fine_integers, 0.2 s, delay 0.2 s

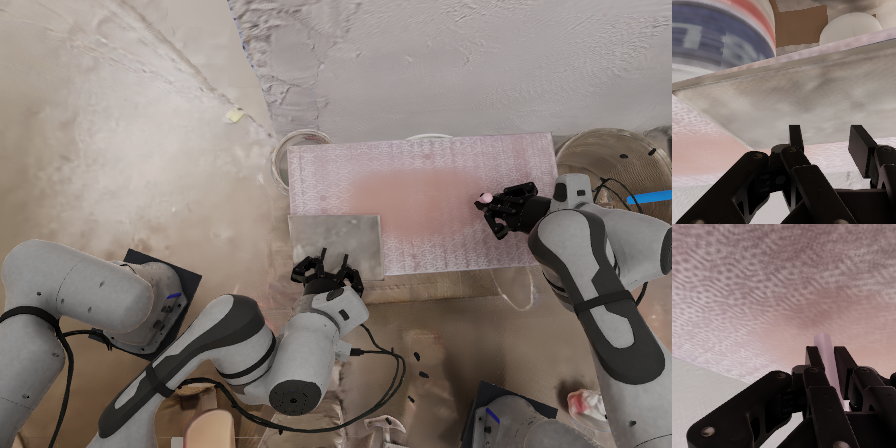R 428 -181 370, 20 56 -80, -94 35 0, 16. L 210 74 360, 66 5 -75, -7 100 0, 42. Camera 120 71 1242, 18 3 -98, 34 -94 4
42762,-18100,36985,-14718,21140,4911,1639,21005,7432,35969,-875,24174,354,4183

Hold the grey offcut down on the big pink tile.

42748,-18112,35788,-14616,20990,4842,33,19592,6729,35714,-1934,25668,272,4226
